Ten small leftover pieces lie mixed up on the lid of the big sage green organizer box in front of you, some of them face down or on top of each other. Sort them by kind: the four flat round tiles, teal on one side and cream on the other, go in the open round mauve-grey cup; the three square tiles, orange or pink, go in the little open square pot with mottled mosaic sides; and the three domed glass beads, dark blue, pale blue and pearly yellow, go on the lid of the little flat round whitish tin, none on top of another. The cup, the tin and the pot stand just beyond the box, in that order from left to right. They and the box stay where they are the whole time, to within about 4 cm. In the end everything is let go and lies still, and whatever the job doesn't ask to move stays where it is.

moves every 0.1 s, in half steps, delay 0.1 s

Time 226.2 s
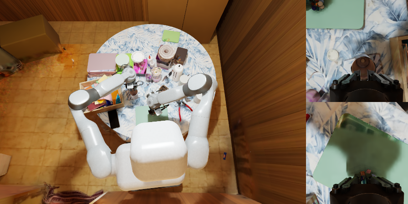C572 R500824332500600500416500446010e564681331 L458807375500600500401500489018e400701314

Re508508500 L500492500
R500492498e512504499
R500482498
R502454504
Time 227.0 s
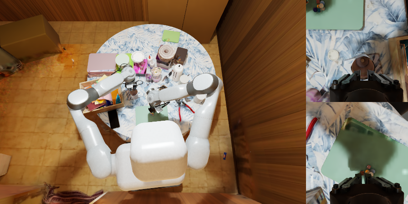C572 R502814334501600499416500446009e569675328 L458805375500600500401500489018e400698314

R501490512
hold
hold
hold
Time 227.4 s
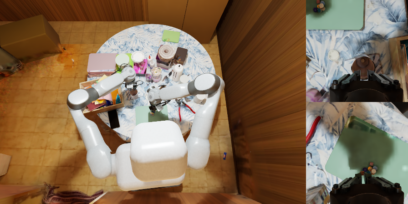C572 R502812336501600499416500446009e570674327 L458805375500600500401500489018e400698314

hold
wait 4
R507498518500506500500
R514496537500510500500
R528490574502520500500
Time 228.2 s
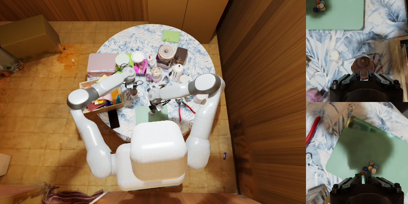C572 R503811337501600499415500448009e571674327 L458805375500600500401500489018e400698314

R538486594502528500500
R544484611502532500500 L511504489
R545484613502530500500 L522506475
R547484613502530500500e496494500 L543512448
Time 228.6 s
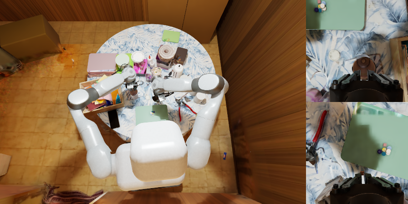C572 R509809355500600499407500464009e574674326 L459806374500600501401500489018e400698314

R547486611502532500500e488496503 L556518431
R544496605502528498500 L565520418
R537508592502526498500 L565522414
R525548554500516498500 L565520414
